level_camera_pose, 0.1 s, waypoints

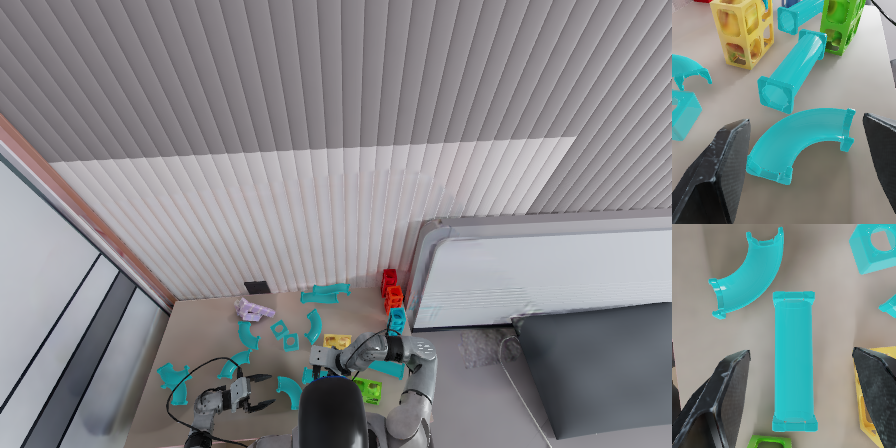R -70 927 246, -58 81 6, 12 1 99, 56. L -225 956 200, 91 31 29, 30 0 -95, 59. Camera 1051, -2 75 66, 100 3 0
R482732312442581506512501599056 L444739300591531529530500405059

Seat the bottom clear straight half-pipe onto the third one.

done
